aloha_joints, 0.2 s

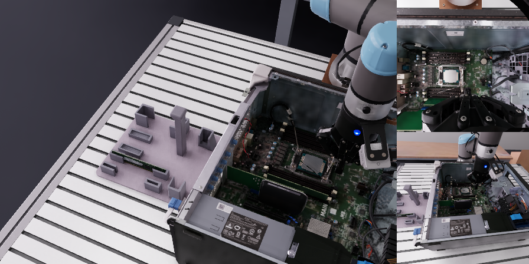R joints 72 -101 138 -127 -91 -18, 355 21 97, 0 0 -100, 0 100 0, 0. Camera 950 -21 828, -58 -27 -77, -41 91 0
[1.253, -1.770, 2.412, -2.221, -1.582, -0.313, 0.00]

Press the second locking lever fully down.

[1.187, -1.773, 2.414, -2.222, -1.580, -0.376, 0.00]
